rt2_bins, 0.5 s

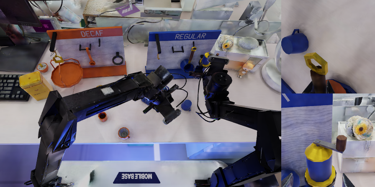R 465 -310 150, 97 -17 -16, -17 -99 0, 54. L 298 -127 82, 9 -50 -86, -47 74 -48, 14. Camera 0 -5 716, 48 -2 -88, 1 -100 2

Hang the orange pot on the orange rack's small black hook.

0 128 128 128 128 128 128 95 82 128 136 120 129 147 255
